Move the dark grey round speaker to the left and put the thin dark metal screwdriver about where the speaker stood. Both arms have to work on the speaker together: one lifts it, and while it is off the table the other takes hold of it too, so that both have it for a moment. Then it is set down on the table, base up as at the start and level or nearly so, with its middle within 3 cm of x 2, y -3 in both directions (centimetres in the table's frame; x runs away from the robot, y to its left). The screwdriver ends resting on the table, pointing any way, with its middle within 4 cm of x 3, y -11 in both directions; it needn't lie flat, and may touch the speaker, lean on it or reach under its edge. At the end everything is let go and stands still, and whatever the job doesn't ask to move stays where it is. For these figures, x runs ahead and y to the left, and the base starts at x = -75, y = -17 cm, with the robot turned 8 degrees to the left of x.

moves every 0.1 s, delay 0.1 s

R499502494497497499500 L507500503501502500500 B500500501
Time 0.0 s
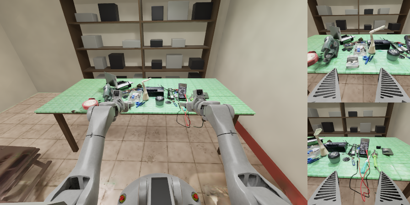C531 R559615439499544590600501501119e552592283 L448614439499544590600501500119e437592282 E500530

R498504488494494498500 L514501507502504500500
R498504481490491497500 L525503511503506499500
R495506475488488496500 L533502515503508499500
R494506473487486495500 L536502517504509499500
R497506473487486494500 L534501517504508498500
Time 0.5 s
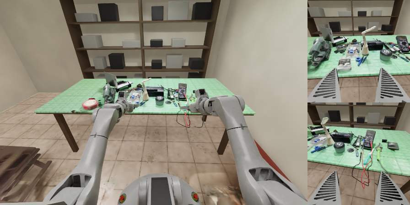C531 R559619430489558581599498515119e562591286 L459616443508541591600501491119e437591284 E500530

R499505473487486494500 L534502516504508498500
R500506472486486494500 L535501517504508499500
R504507472486488493500e587452521 L535501517504508499500
R510510467483487491500e581443523 L535500517505509499500
R517511461481485490500e572436524 L536500517505509498500
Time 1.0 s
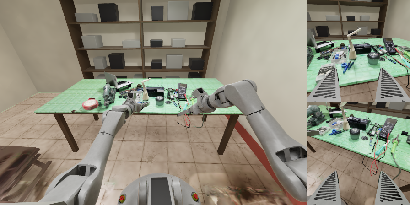C531 R551622418475573564592498539119e585582293 L476618451522535591597500477119e438587290 E500530

R525507463481486490500e557435524 L535501517504508498500
R532494485489492492500 L529499514503507499500
R513492491493493496500 L525497512503506499500
R504497493495495497500 L517497509503504499500
R503498496497497498500 L512497506502503499500
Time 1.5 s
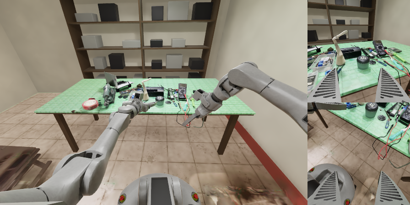C531 R555626403473589538581500558119e604561302 L489620458533529590594500465119e439580299 E500530

R502501497e508487502 L507497503
R503502498e507490500 L504496501
R505497504 L504497500
R502501501 L503498500
R501502500 L503498500
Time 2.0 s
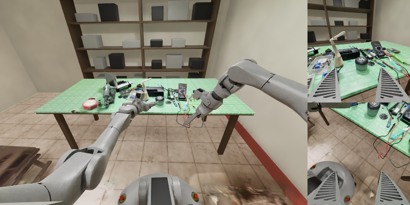C531 R556626402473590535580500560119e605557304 L491620459535528589593501464119e440579301 E500530

R501502499 L503498500
R500502499 L502498500
R499502499 L502499500
R499502499
hold
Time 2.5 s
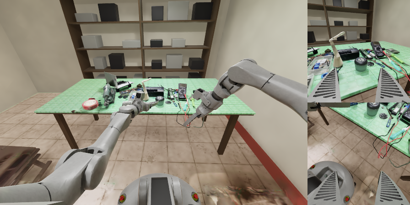C531 R556626403474590535580500560119e605556304 L492619459535528589593500463119e440579301 E500530

hold
L502500495 B505498504
L504500491500501500500 B509496509
L505503488499502500500 B514494512
L504504488 B517493514
L504503488499502501500 B519491514
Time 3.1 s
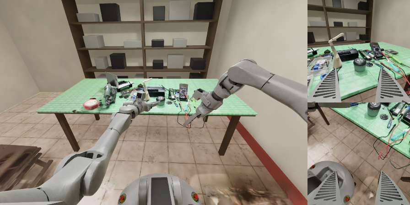C531 R557624402473590535580500561119e607554303 L495616455536527589593500462119e442579297 E500530

L504504488 B520491514
L503504488500502500500 B520491514
L503504488 B520490514
L503503488499502500500 B520490514
L504503488 B520490514
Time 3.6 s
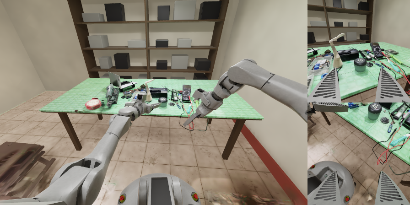C530 R560623407472590534578500562119e613554309 L500615453538527589592500461119e447582295 E500530

L503504488499502501500 B520490514
L503504487 B520491514
L502503488500502501500 B520491514
L503504487 B520491514
L503504488500502500500 B520490514
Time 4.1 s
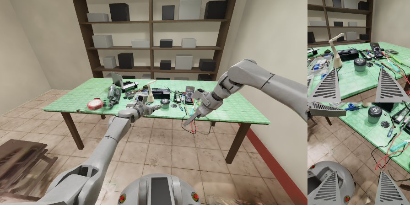C531 R554629402473590535580500560119e603559303 L497620444543527586589500455119e436590288 E500530

L503504488 B521490514
L502503488499502501500 B521490514
L503503487 B521490514
L502503487499502500500 B520490514
L503504487 B520490514
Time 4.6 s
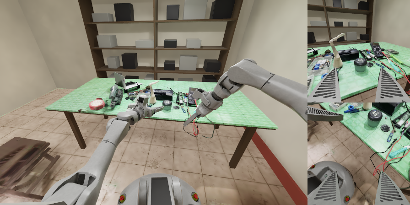C531 R557624401474590535580500560119e606555302 L503616438546527584588500452119e438588284 E500530

L502504488500502501500 B520491514
L503503487 B520491514
L502503488499502500500 B520491514
L502504488 B520490514
L501503488499502501500 B520490514
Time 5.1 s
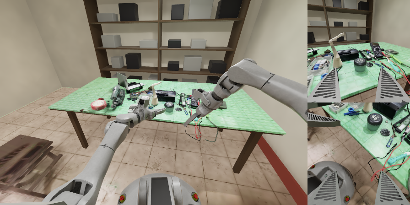C531 R559628404473590535580500560119e608558305 L508620435549527583586500449119e439593282 E500530

L502503487 B520490514
L502503487500502500500 B520490514
L502504487 B520490514
L501502487500502501500 B520490514
L502501487 B520490514
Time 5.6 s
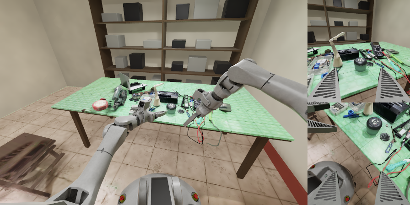C530 R557624404473590535579500561119e607555306 L507617429551527581585500447119e437591278 E500530

L502503487499502500500 B520490514
L502504487 B520490514
L501503488500502501500 B520491514
L501503487 B520491514
L501502487499502500500 B520491514
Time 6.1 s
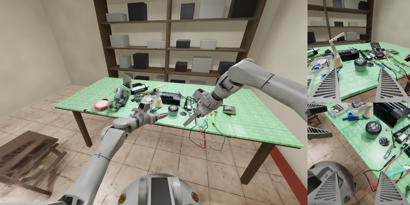C531 R556627403473590535579500561119e606558305 L508619422554527580583500443119e434596273 E500530

L502503487499502500500 B520490514
L501503488500502501500 B519490514
L501503487 B519490514
L501502487499502500500 B519490514
L501503487 B519490513
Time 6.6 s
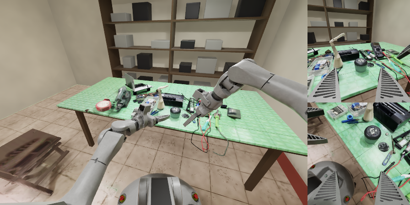C530 R559625403473590535580500560119e608555304 L513617417558527577580500440119e434594270 E500530

L500503487500502501500 B520490514
L500503487 B520490514
L500502487500502500500 B520490514
L501501487499502500500 B520490514
L501501488500502501500 B520490514
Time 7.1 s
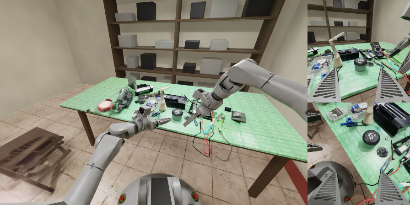C531 R557628403473590535579500561119e608559305 L513621410560527576579500438119e433598265 E500530

L500502488500502501500 B520490514
L500503487 B519490514
L501501487500502500500 B519490514
L500502487 B519491514
L500502487499502500500 B519491514
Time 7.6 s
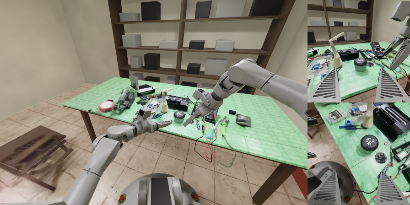C531 R558626403473590535579500561119e608557305 L514619404563527573576500435119e430597262 E500530

L500501487 B520491514
L499501488500502501500 B520490514
L499502487 B520490514
L499502488500502500500 B520490514
L499502487 B520490514
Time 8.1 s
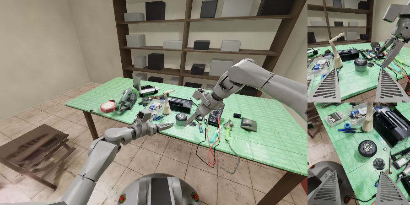C530 R557626404474590535580500560119e606556305 L515618400566527570573500432119e427596260 E500530

L499501488500502500500 B519490514
L500501487 B519490514
L499500488500502501500 B519490514
L500500487 B519490514
L499501488500502500500 B519490514
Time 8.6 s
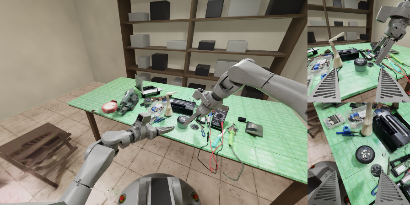C531 R558623403474590535580500560119e607553304 L517615392569527567570500429119e425594255 E500530

L499503487 B520490514
L498501487500502501500 B520490514
L499500487 B520490514
L498501488500502500500 B520491514
L499502487 B520491514
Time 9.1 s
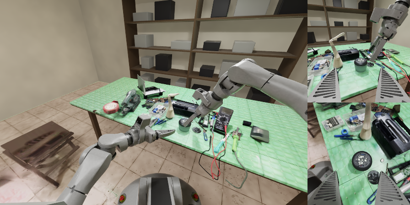C531 R559626403473590535580500560119e609556304 L518618386571527565568500427119e425596251 E500530

L499501487500502500500 B519491514
L499500487 B520491514
L498500488500502501500 B520491514
L499500492 B515494510
L499501497 B511496506
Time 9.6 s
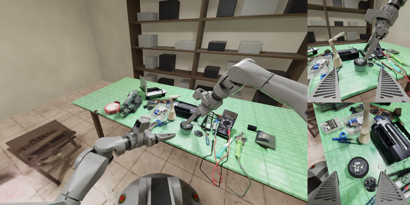C531 R557628405473590535579500562119e608558306 L517620382572528564566500425119e423597247 E500530

B507498502
hold
hold
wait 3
R495512501499501499500
R490524501498501498500
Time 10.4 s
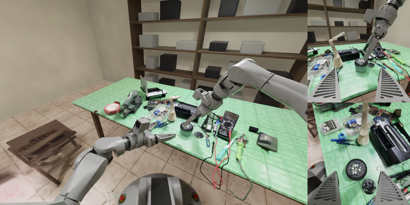C531 R557630406474590535580500560119e606560307 L517622382573528562565500424119e421599250 E500530

R489531502497500498500
R491532506497500498500e488500509
R490528510498500499500e488496511
R493521517500500499500
R495511511500500499495
